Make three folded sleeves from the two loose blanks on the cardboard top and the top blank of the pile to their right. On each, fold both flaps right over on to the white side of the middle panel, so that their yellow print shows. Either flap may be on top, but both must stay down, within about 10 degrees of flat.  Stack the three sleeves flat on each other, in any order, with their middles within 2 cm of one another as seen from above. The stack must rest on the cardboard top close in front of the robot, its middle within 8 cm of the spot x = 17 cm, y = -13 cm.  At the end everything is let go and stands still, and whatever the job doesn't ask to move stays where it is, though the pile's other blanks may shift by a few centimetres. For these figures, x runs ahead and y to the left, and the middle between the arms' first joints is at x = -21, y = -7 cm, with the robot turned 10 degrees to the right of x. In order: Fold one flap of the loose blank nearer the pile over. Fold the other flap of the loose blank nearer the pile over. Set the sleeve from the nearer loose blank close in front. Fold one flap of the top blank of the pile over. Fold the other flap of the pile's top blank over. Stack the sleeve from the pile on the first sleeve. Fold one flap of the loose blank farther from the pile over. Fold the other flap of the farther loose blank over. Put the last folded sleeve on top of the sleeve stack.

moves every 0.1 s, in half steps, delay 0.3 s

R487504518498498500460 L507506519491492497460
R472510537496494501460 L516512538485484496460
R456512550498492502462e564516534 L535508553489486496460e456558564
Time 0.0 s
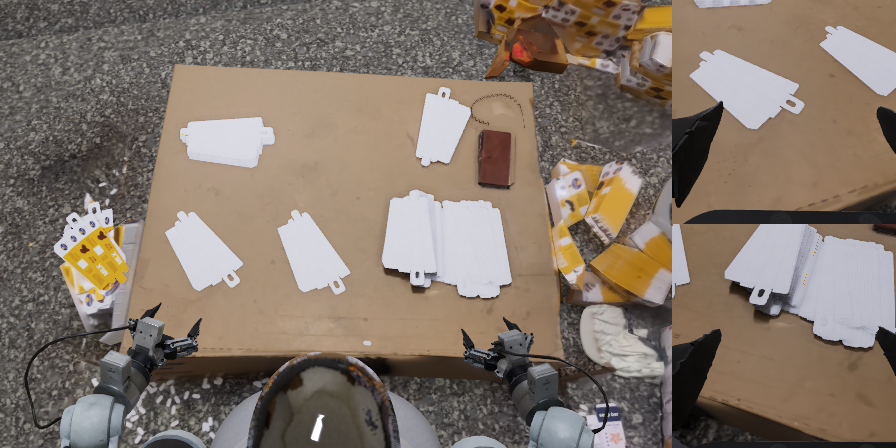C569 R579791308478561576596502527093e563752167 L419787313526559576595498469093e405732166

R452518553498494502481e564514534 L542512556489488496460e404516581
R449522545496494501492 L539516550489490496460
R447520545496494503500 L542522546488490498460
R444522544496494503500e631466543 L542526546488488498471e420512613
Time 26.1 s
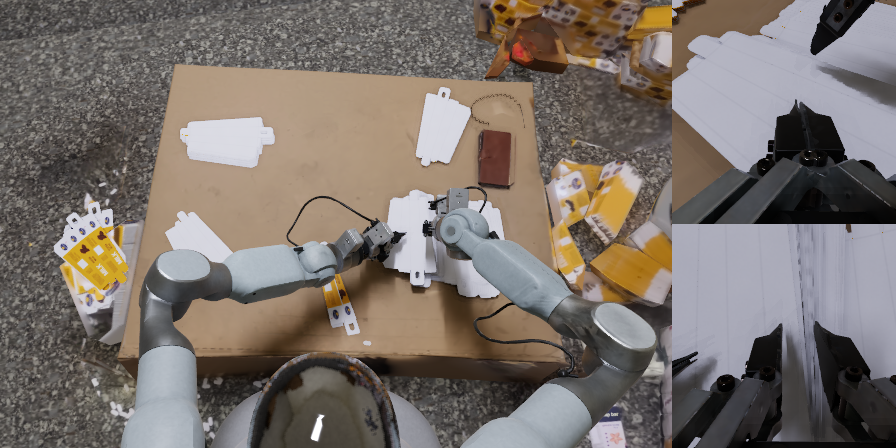C569 R563833376496593537600506498020e616726282 L547832373576549543550498413000e425740311

Le495510493
hold
L496500503
L496502503
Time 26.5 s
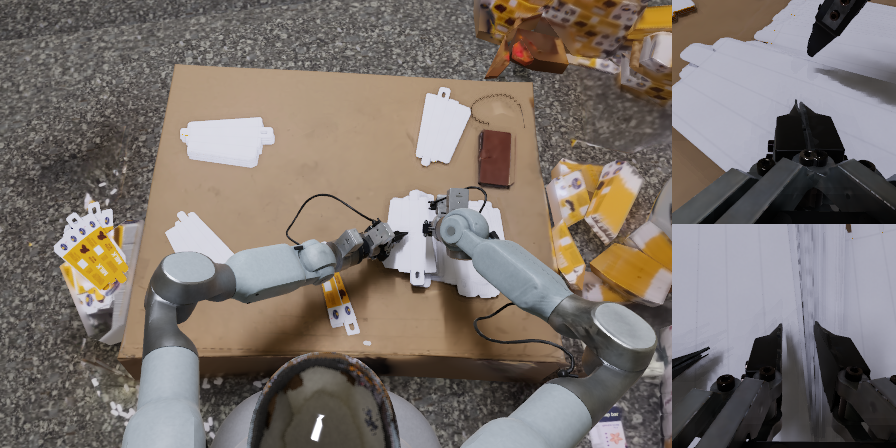C569 R563833376496593537600506498020e616726282 L548833373578547541547500412000e426741310

hold
hold
hold
hold
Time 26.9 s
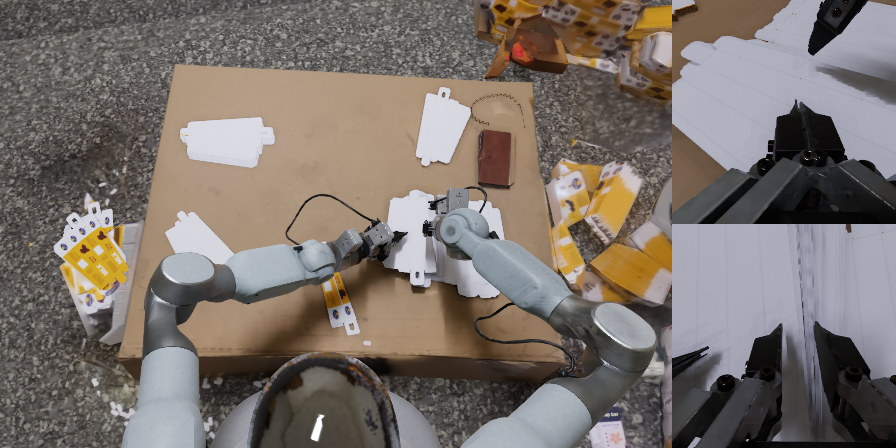C569 R563833376496593537600506498020e616727282 L548833373578547541547500412000e426742310

R500508500 L502506502
R500516500 L503514504
R498518498 L505514503
R495514497e496490513 L502512502
R495512497e496484513 L502510500
R498510498 L502512498
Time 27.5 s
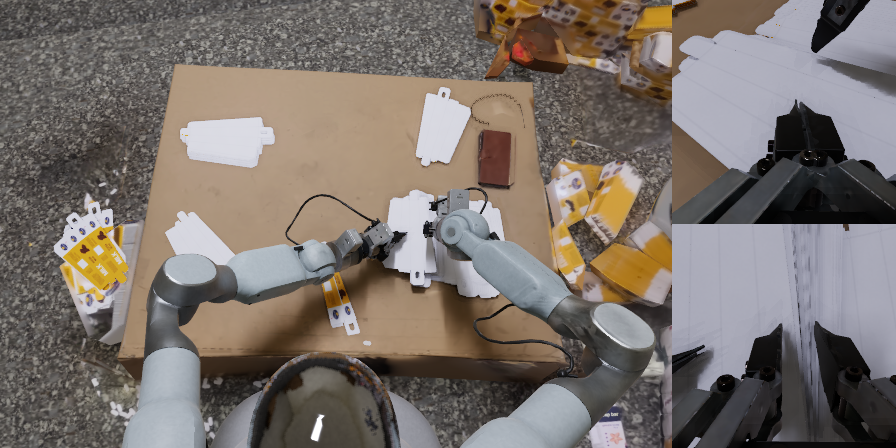C569 R564835376496593537600506497020e615726282 L548836374578547541547500412000e427743309

R498506498 L502508498e498518488
R497506496 L499512496e496518487
R497506496 L497514492
R497506494e498486511 L494516491
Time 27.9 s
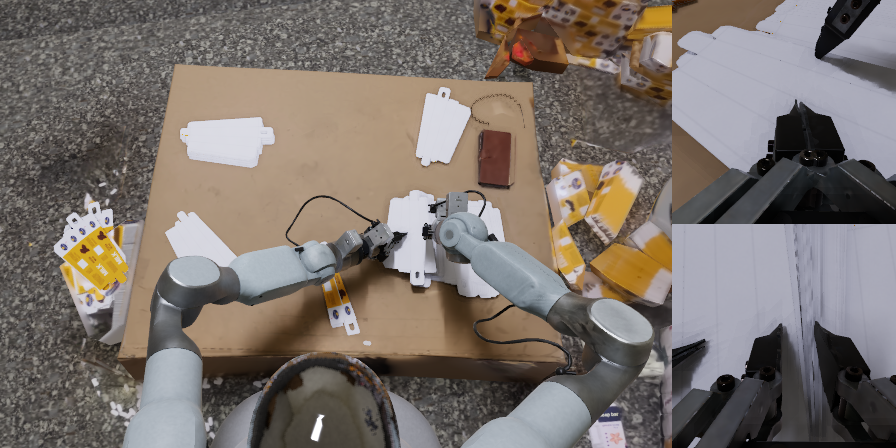C569 R564837375496593537600506497020e615725283 L548837374578546542547500412000e428744309

R497506494e498486511 L497516492
R497504494 L497516492
R497504494 L495514493
R497504494 L495514493
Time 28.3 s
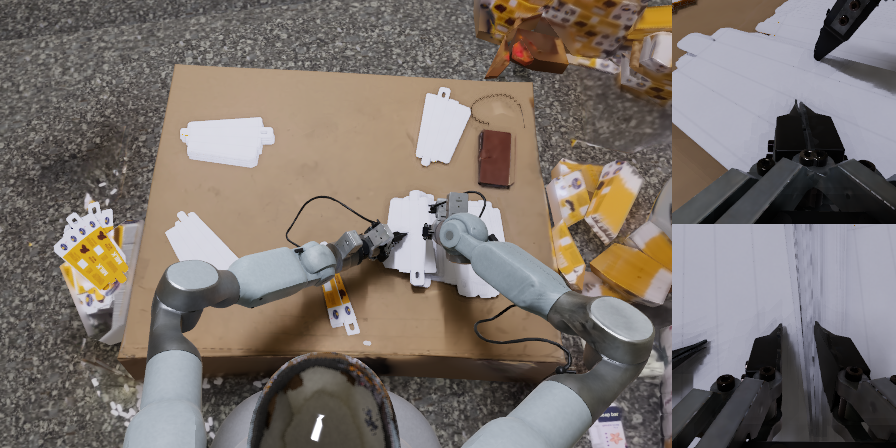C569 R564837375495593538600506497020e615724284 L549837374579545542547500412000e428746307

R497504494 L497514492
R497504496 L497514492
R497504496 L495514493
R497504496 L495514493
R489504498 L494518491
R484502499 L494522491
R479502497 L494520491
R473502498 L492520491
R471502499 L494520491
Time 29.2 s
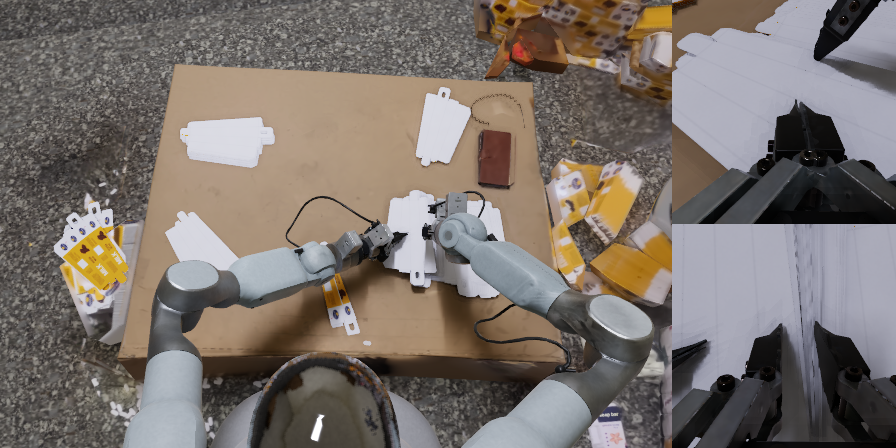C569 R564837375497593537600505497020e615724285 L549837374579545542547500412000e428746307

R473502496e491490518 L494520491
R482500499e492484515 L494520491
R484496501 L494520491e496514488
R480482501498498511500 L494520491e494514489
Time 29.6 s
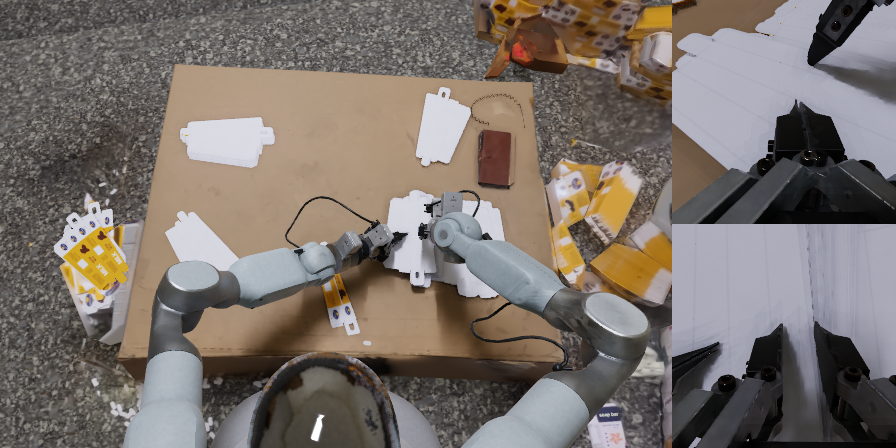C569 R562837376497593538600505497020e614724286 L549837374579545542547500412000e428747307

R474468502499498518500 L492520489
R494472503502500522500 L492520489
R514482502502498524500 L492520489
R514500502500500514500 L494520489
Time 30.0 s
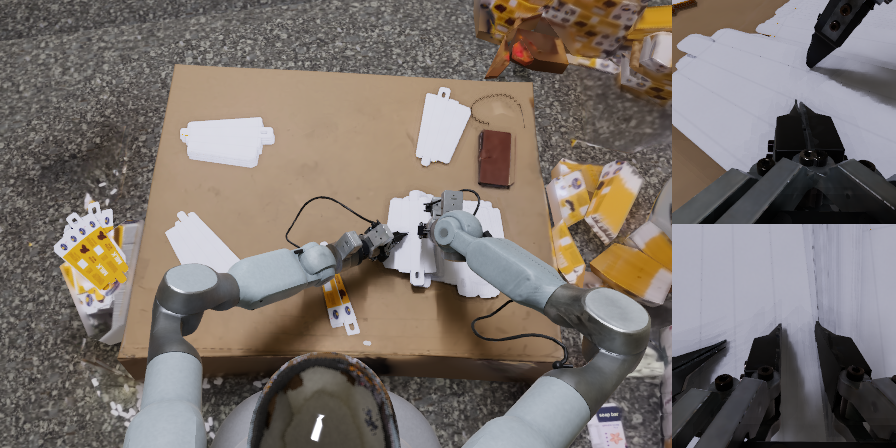C569 R561836376492593536600509497021e615721286 L549837374579545542547500412000e428748306

R513514504 L494520489
R487506504 L492520489
R477498506e492490515 L492520489
R475486506e494484515 L494520489
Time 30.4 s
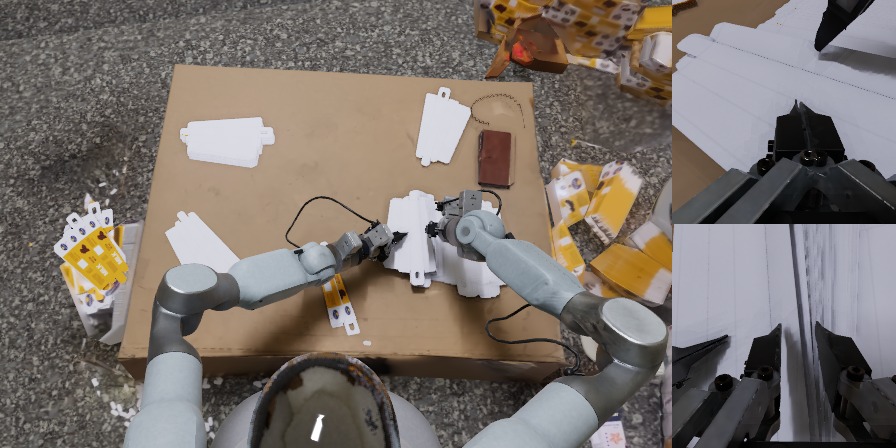C569 R563835375483592536598519497021e618720283 L549837374579545542547500412000e428748306

R474478504 L494520489e496514488
R479486506 L494518491e494512489
R480498503 L495514493
R488502504 L493498495
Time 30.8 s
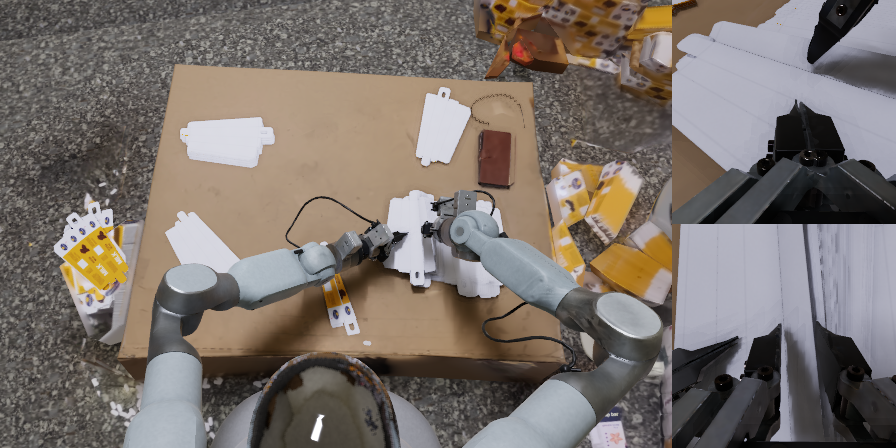C569 R559835375483592536598519497021e616719285 L549837374579545542547501412000e427748306

R494504503 L491484497
R490500504 L480488499
R481498505e492492513 L474492500
R474498504e489492516 L471504499
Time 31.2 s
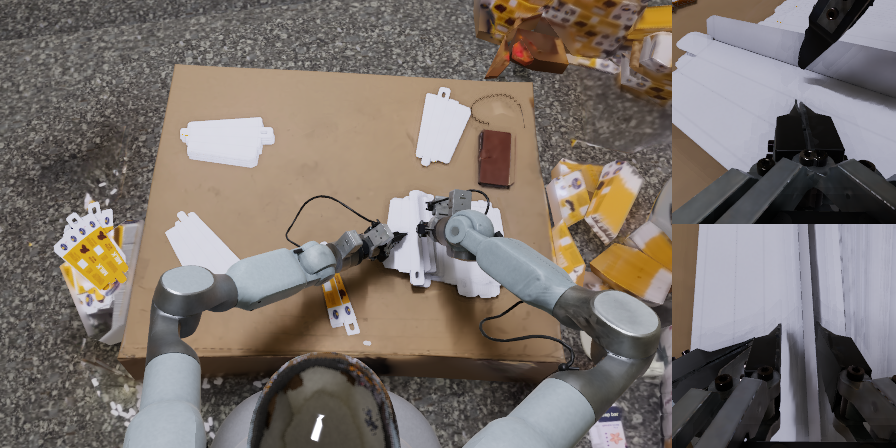C569 R557835376483592536598520497021e615719286 L547837374578547541547500412000e425748305

R474496504 L477508498e482512487
R482494503 L489516494e493518485
R488492504 L495522495
R481492505 L497514496
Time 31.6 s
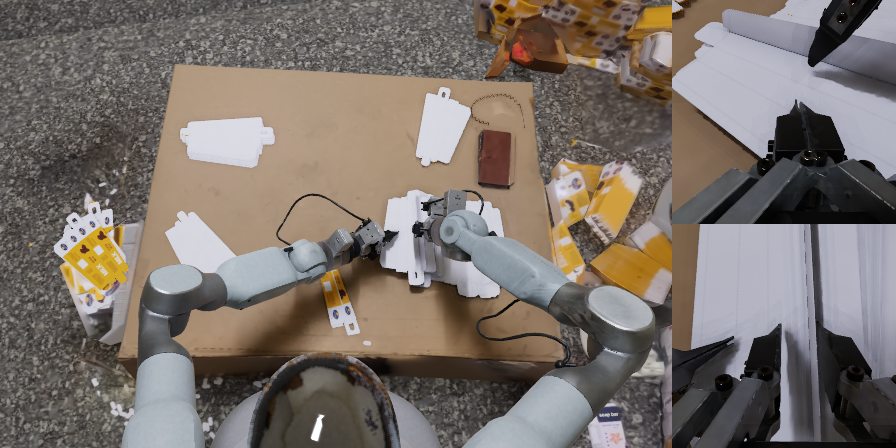C569 R553836376483592536598519497021e614719288 L542836374578547541547500411000e422748305

R468494505 L497512496
R464498504 L497508496
R462502502 L501506494
R467506499 L503494495
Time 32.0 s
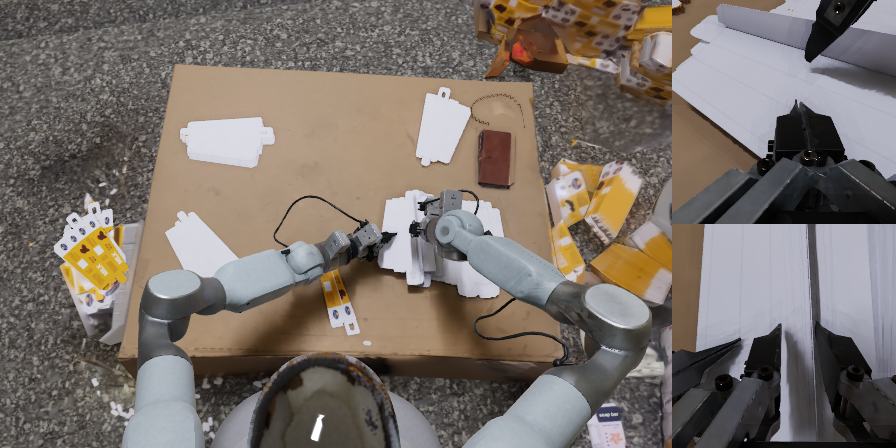C569 R552836376484592536598519497021e613720289 L541838374578546542547500412000e421749303

R471508499 L503484495
R477502496 L497486507
R494492501 L489492518
R496490503 L482496523e493504495
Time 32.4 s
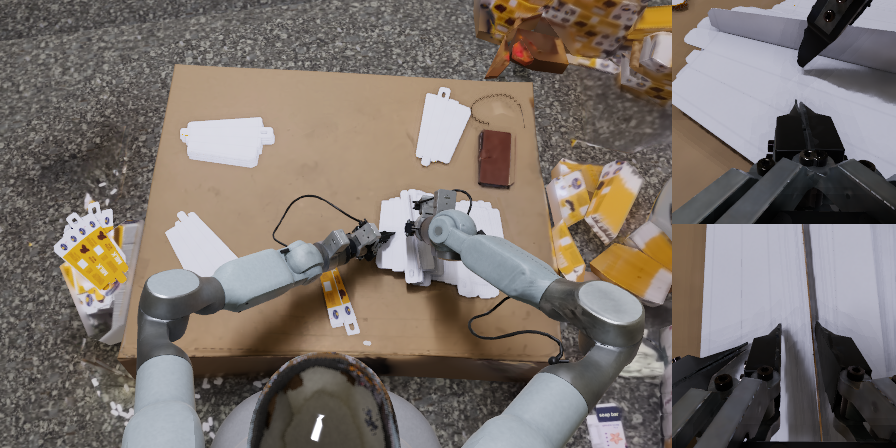C569 R548837376483592537598519497021e611721290 L541837374578547541547500412000e420749303

R496488503 L485496521e495506493
R499488504 L488500514
R499488504 L492500512
R499490504 L492498512
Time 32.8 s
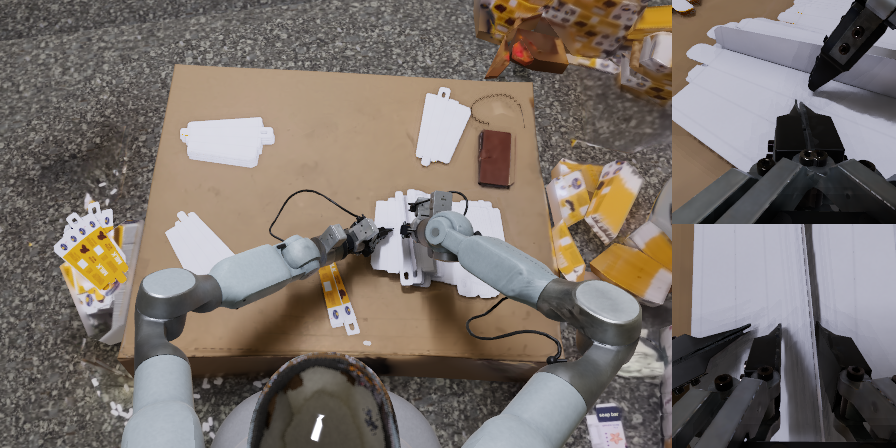C569 R547837376483592536598519497021e611721291 L538836377578547541547500412000e419748303

R499488506 L492496512
R499488506 L492496512
R499488506 L494498511
R499490506e501486506 L497496509
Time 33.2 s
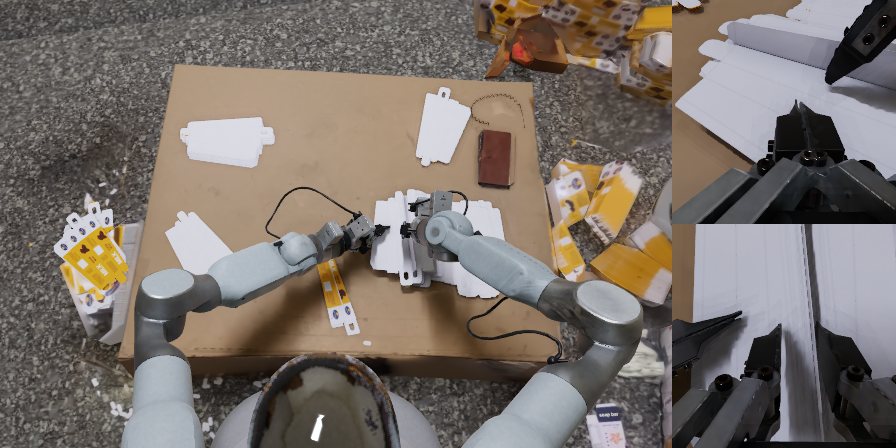C569 R547837375483592536598519497021e611720291 L537836379578547541547500411000e419749303

R499492506e499486506 L501496504
R499494504 L502496502
R494494503 L502496502
R496494503 L502496502
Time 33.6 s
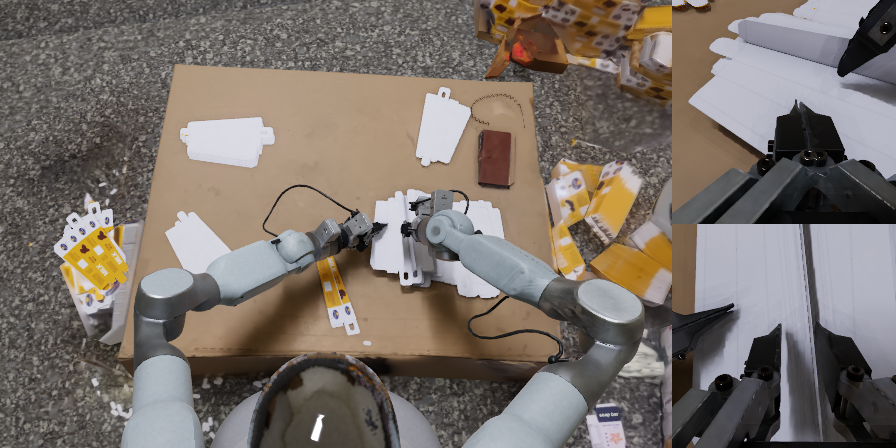C569 R547836376483592536598519497021e611720291 L536836380578547541547500412000e419748303

R496496503
hold
hold
hold
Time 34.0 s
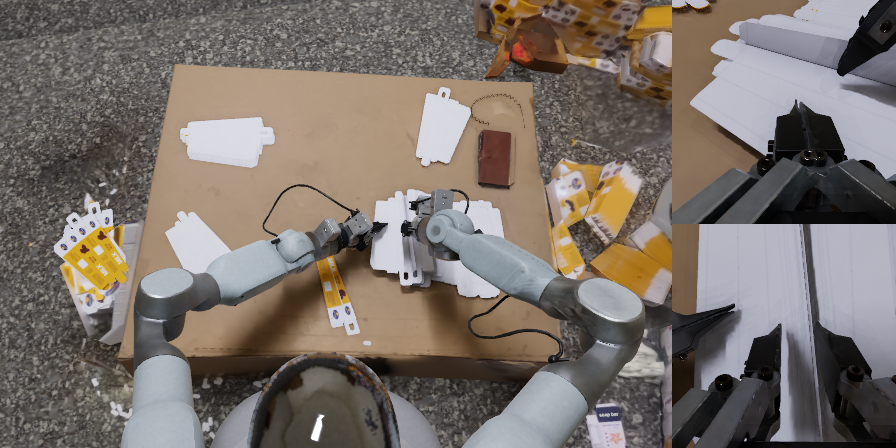C569 R547835376483591537598520497021e611719291 L536836380578547541547500412000e419748303

hold
R504502499502494486500
R508504501501488471500
R502504500499484468500
R506504501499484468500
R507502503501492482479
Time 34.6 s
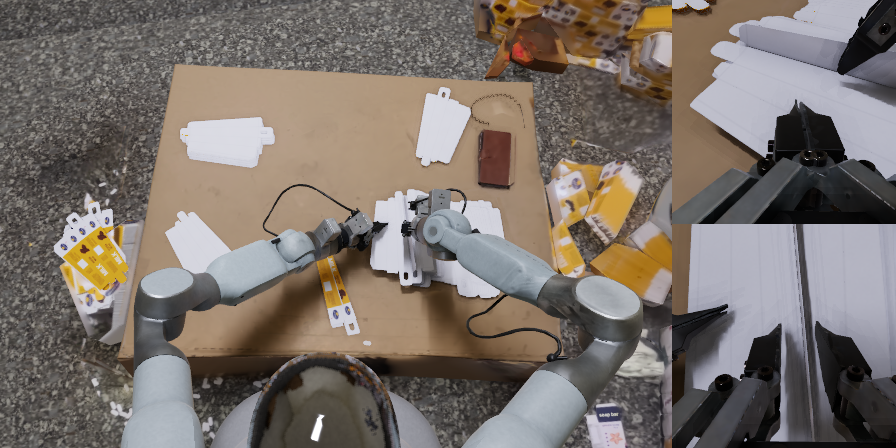C569 R548836376488592537599513500021e610718293 L536836380578547541547500412000e419748303

R505500503501498494479
R509500503502500498488
R507500503
R504502501
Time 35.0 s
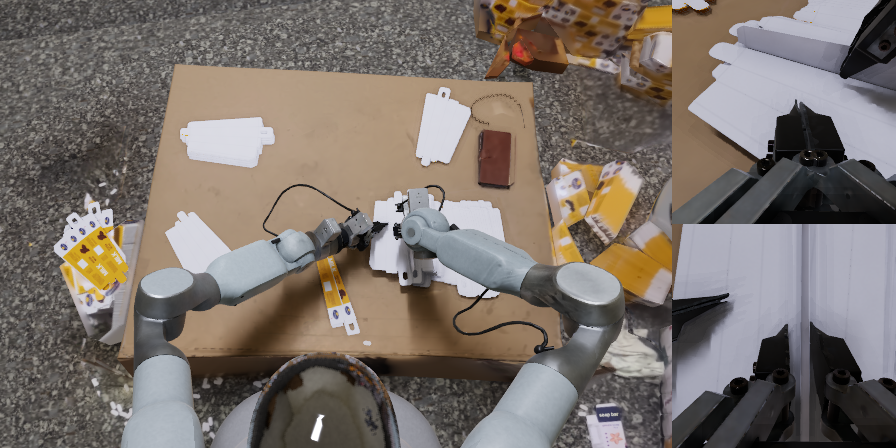C569 R548836376500593536600496508007e604718298 L536836380578547541547500412000e419748303

R506502499
R510500500 L503496495
R514500500500502500499 L507490493
R518500499500504500499 L512490486
R518500499500504500499 L513492484
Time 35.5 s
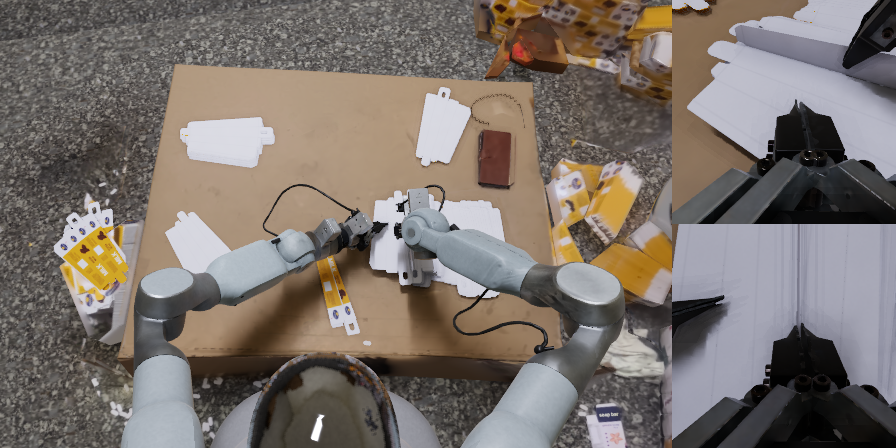C569 R549836376501593536600496508002e605718298 L536835380578547541547500412000e419748303

R512500498 L510496486
R508500499500504500499 L510500486
R506500499 L508502487
R508500499e499490504 L508502485
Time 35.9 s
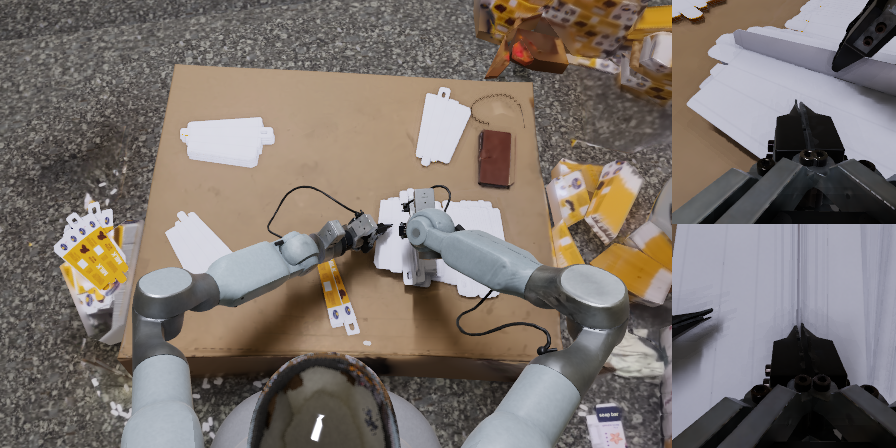C569 R552836376502593536600495506002e606717297 L539833378578546541547499412000e418748303

R508500499e501488504 L508504485
R506500499 L502506489
R502500500 L502508489
R504500499 L504510489
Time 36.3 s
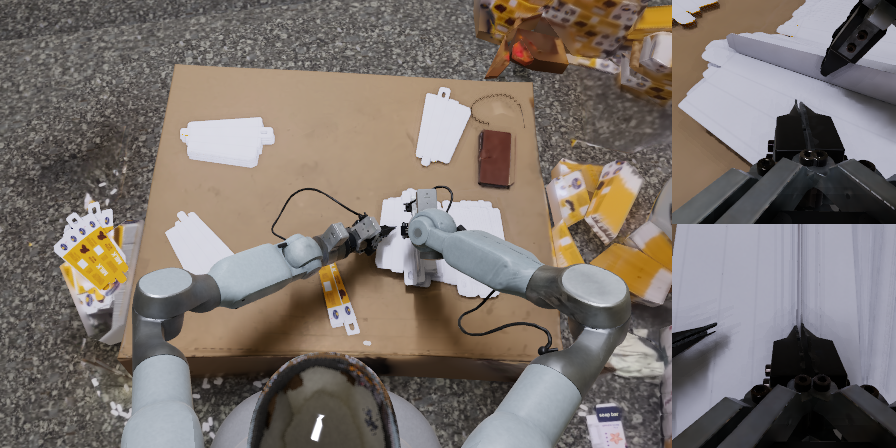C569 R553836376503593536600495505002e606717297 L541832376578546542547500412000e419748303

R504500499500502500499 L506512487
R504500499 L506510489e500512490
R502500500500502500519 L501508494e498510490
R502500500500500500519 L499504496
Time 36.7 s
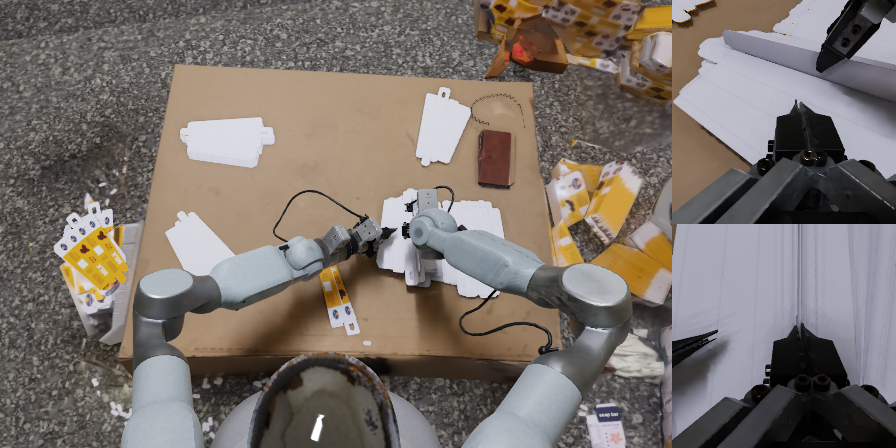C569 R554836376503593536600496504002e606716297 L542833375578546541547500412000e419749303

R502498500500500500515
R500500500500500500506
hold
hold
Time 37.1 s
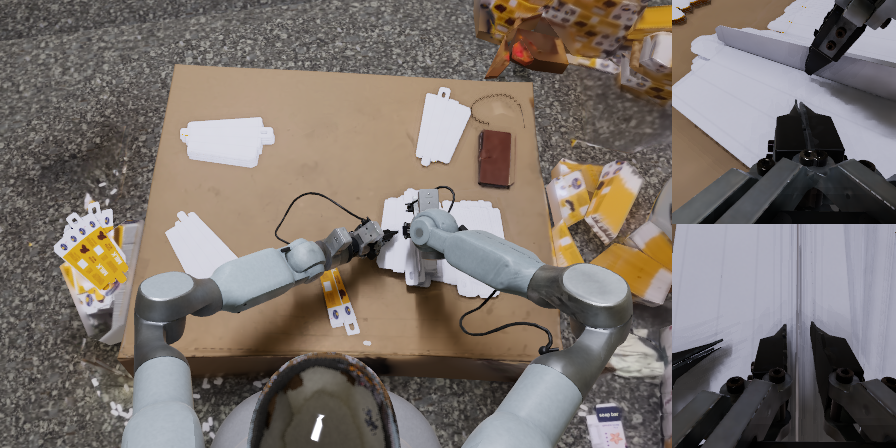C569 R554836376503593536600495504019e606716297 L542834374578546541547500412000e419750302

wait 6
R498496500500504510500 L500504500
R496494501499508520500 L500508500
R502494502500510522500 L502512502
R502496500500508522500 L504512501
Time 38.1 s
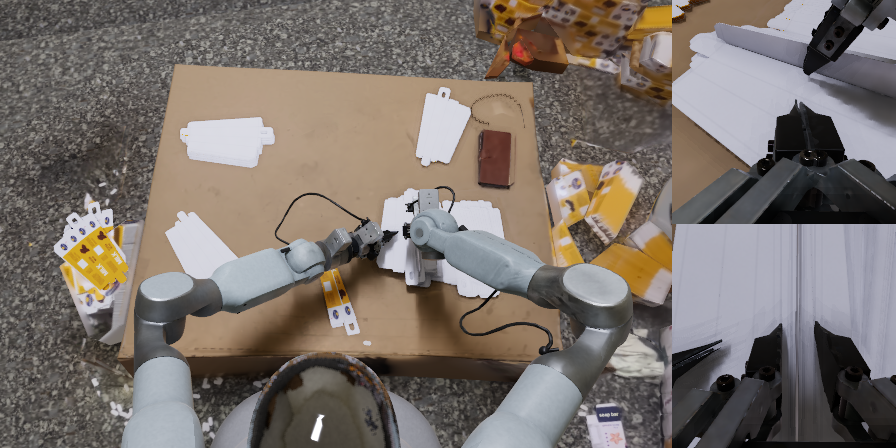C569 R553836376502593536600497504020e607716296 L542834374578547541547500412000e419750302

R500496500502506522500 L502514498
R502498500501504520500 L497518496
R502500500500502510500 L497518494
R502500502 L497516492
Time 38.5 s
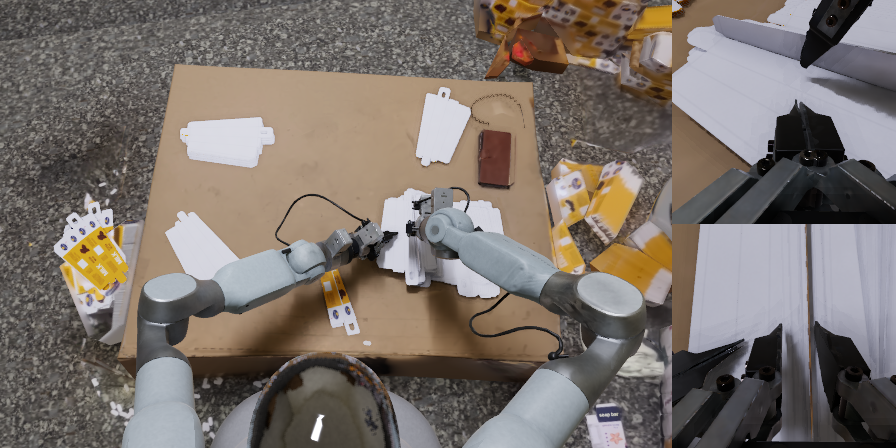C569 R552835376488592536599513499020e611716292 L542836374578547542547500412000e420751301

R486500502 L499514492
R474502500 L499514492
R472506501 L499510494
R473512498 L499508494
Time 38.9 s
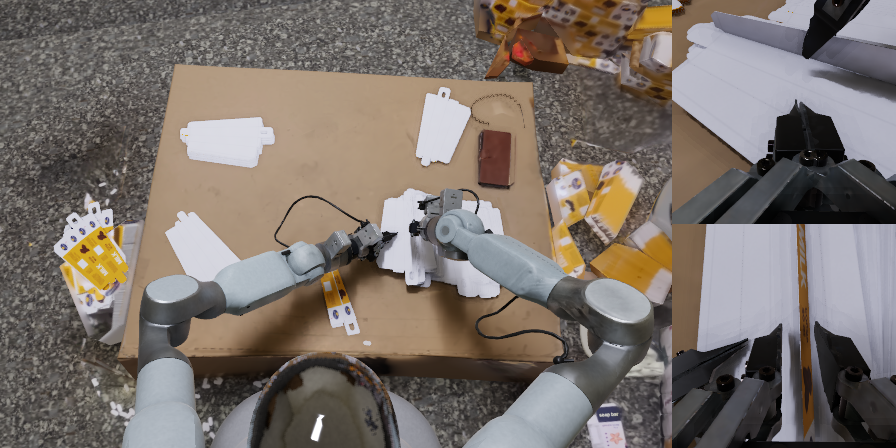C569 R551835376483591537598519498020e612716291 L542837374578546542547500412000e421752301

R486512498 L497498496
R498512500 L498488498
R502504502 L489488510
R502498500 L485492521e493502495
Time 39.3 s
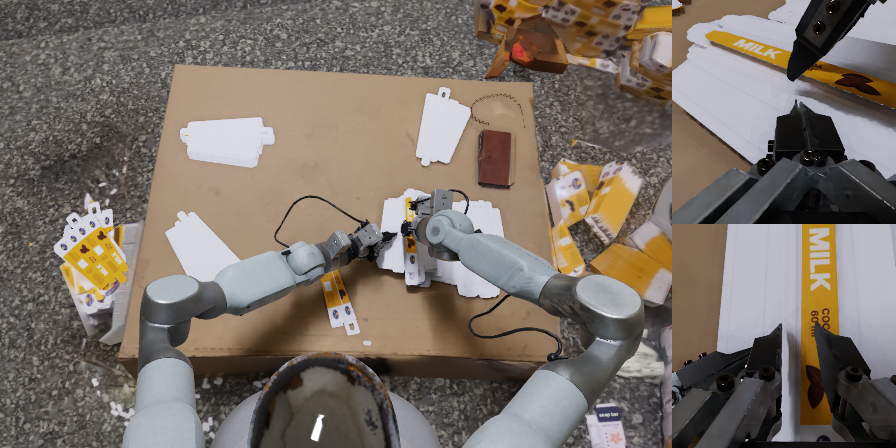C569 R547836376483591537598519498020e611718292 L542837374578546542547500412000e421752301

R502496500 L484498523e497506494
R502494500 L483500519
R502494500 L488500514
R502494500 L490500514
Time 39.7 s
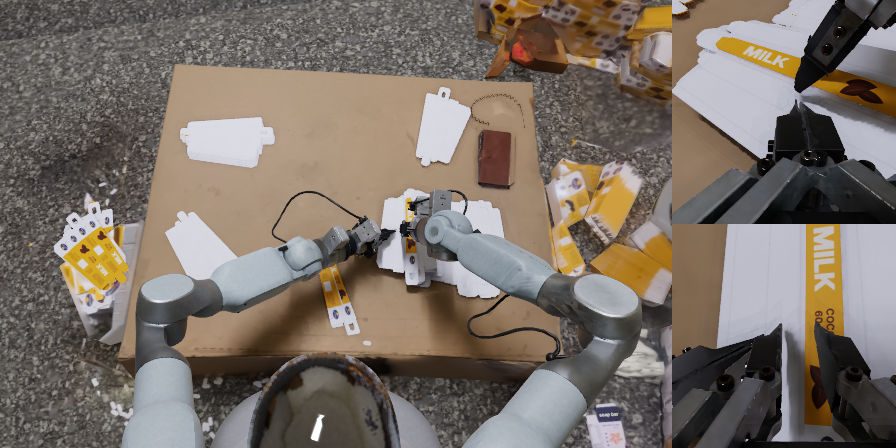C569 R546836376483591537598519498020e610718293 L540836377578547541547500412000e419751301

R500494500 L492498513
R500494500 L492496513
R500494500 L494496513
R502494500 L494496513
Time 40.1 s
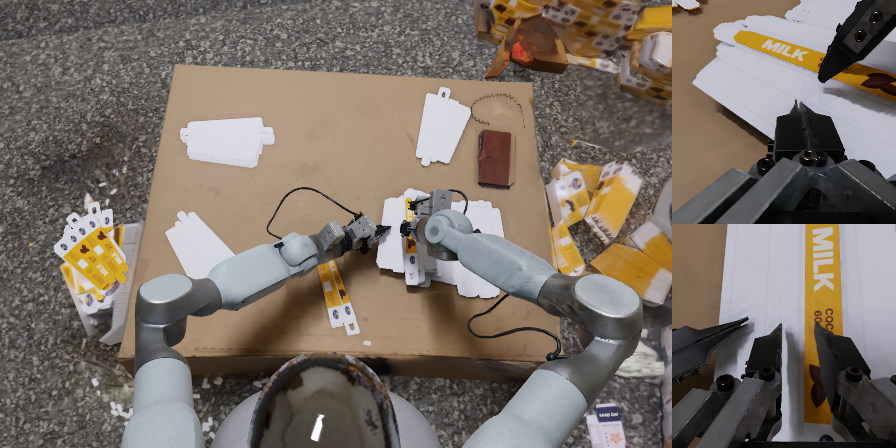C569 R546836376483591537598519498020e610718292 L538836379578547541547500412000e419751301

R502496500 L497498507
L501496504
hold
hold
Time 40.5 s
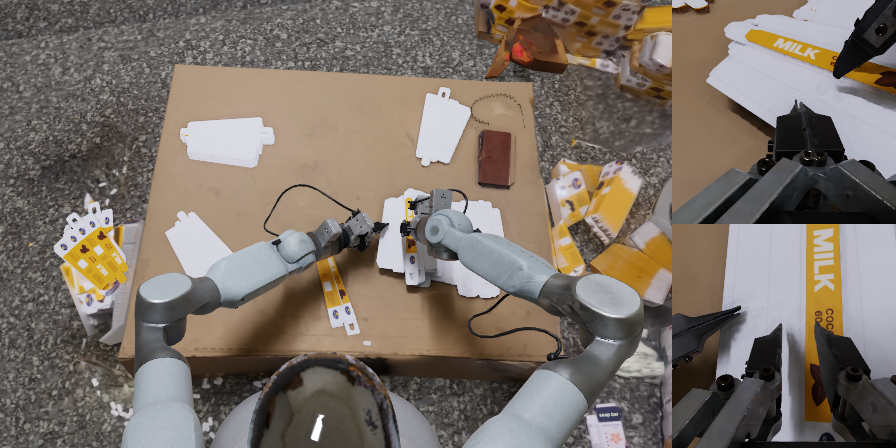C569 R546835376483591537598519498020e611717292 L536836380578547541547500412000e419751301

hold
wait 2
R516502501501500492480 L484506523
R531504505499500484480 L465512546
R527504504500498486488 L456514554
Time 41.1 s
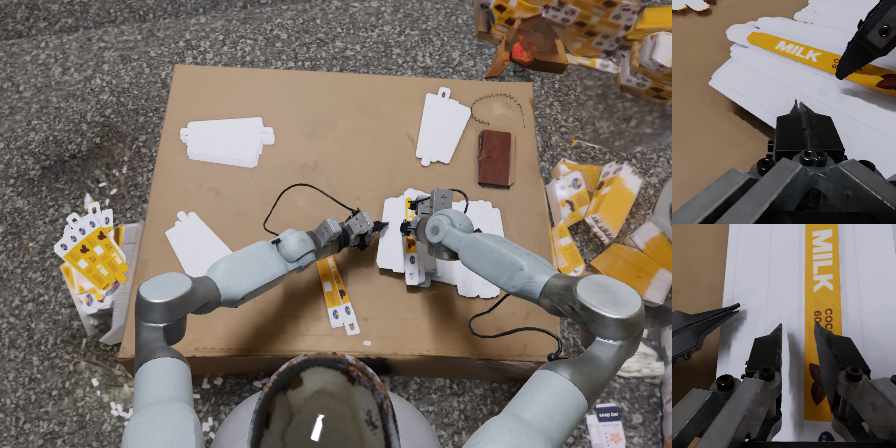C569 R547835376483591537598519498020e611717292 L536836381578547541547500412000e420751302

R511510502501498492500 L477526530
R506516501 L501534506
R501518496 L517526495
R502520489 L520514499
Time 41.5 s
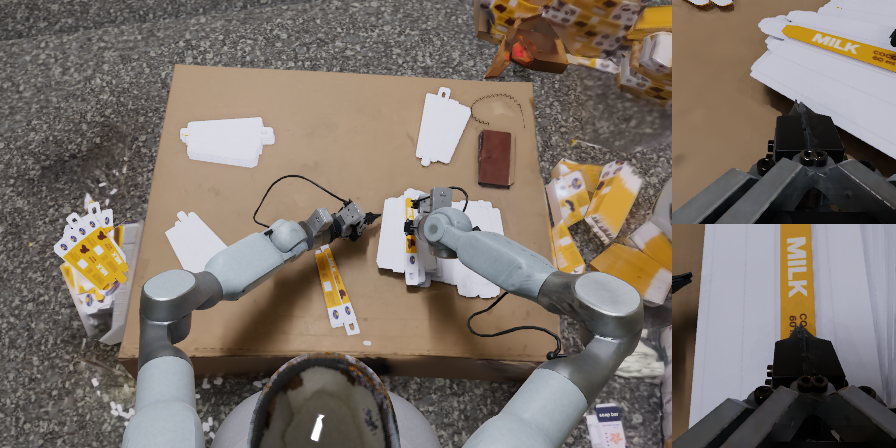C569 R551835377490592537599512498000e610717293 L531838388578547541547500412000e422751302

R502518488 L518492499
R500516488 L516478497
R498512490 L516468499e486498498
R500512490 L522464498e488498498
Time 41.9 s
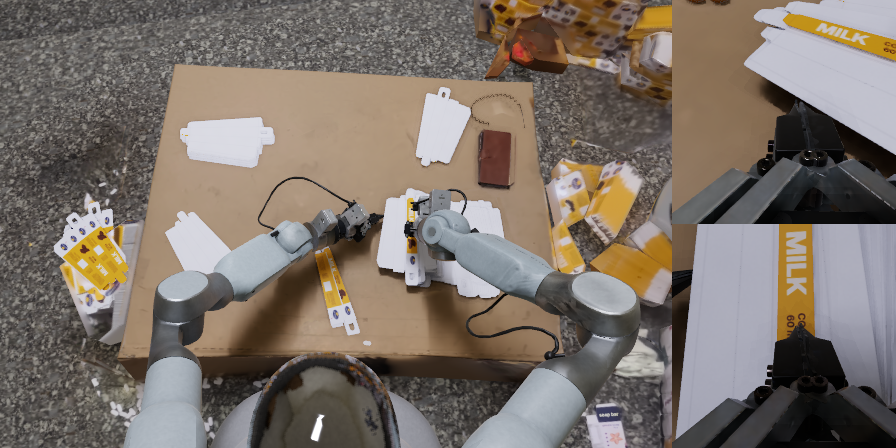C569 R552837377491592537599511498000e609717293 L535841388578547541547500412000e427752302

R500512490 L534464496
R498512490 L544466495
R498512488 L554474493
R496512487 L563480489
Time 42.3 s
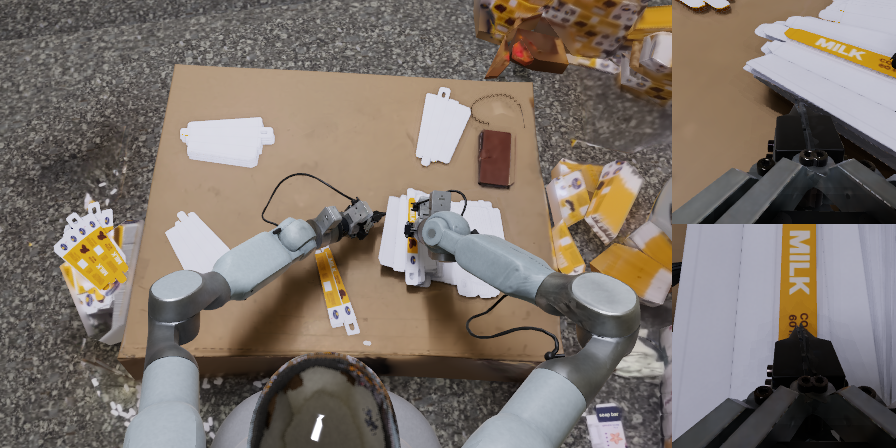C569 R552837377491592538599510497000e610718293 L536837389577549542548500412000e425752303

R493514485 L560496484
R489516484 L552512481
R487516482 L539516481
R487516482 L535514478
